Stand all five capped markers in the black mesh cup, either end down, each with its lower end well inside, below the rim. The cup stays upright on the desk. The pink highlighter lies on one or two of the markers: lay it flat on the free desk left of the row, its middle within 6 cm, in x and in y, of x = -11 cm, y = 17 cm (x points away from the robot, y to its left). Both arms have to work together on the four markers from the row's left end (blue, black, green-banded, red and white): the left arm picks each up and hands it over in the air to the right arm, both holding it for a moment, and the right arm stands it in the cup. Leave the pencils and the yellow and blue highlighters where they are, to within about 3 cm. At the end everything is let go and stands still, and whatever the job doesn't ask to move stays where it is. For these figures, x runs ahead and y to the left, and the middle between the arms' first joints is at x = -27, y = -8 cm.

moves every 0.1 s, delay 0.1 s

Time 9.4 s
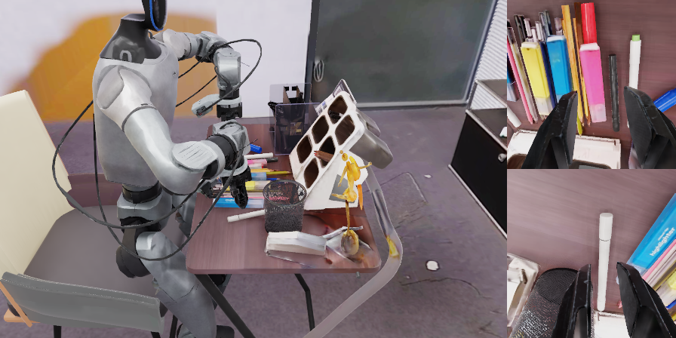C534 R495651439512599504470500595019e475597397 L488642490499599486496514599034e473597539

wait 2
R499506500500499500500 L507508497504497500500
R497512501 L513516495507494501500
R494517500 L516523494510491502500
R493518500500499502500 L517525497512490502500e520509480
R495517500 L513527498509493501500e516504484
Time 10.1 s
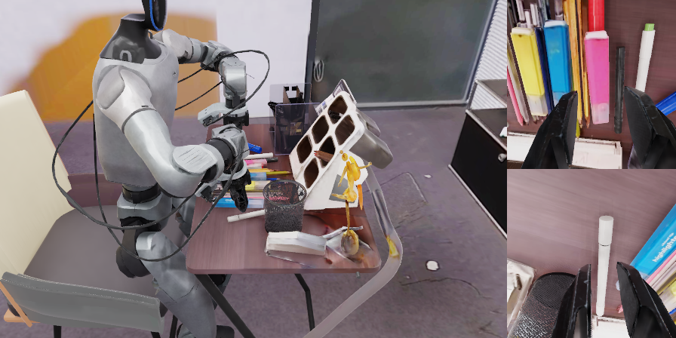C534 R495655439513599504469500595019e474599397 L493648487500600495488505599034e478601535

R497515500 L507530501507495501500
R497514499 L500525500503497501500
R497512498 L500517499
R497511498 L499510500e505494498
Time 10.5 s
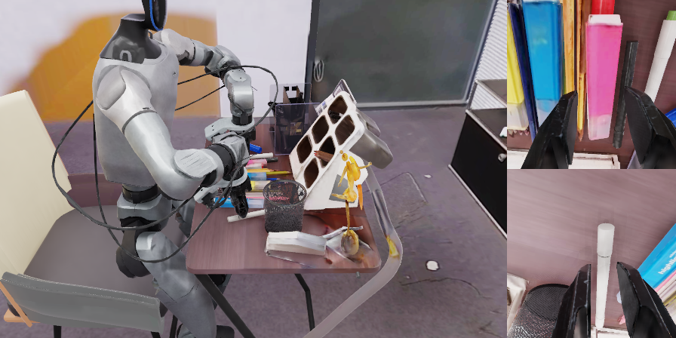C534 R495659439513599504470500595019e474601398 L495656487499600500483500599034e481603531

R497509499 L499507499e507491498
R496507499 L497504500
R495504499 L494504499
R495503499500499501481 L496501499500501502477
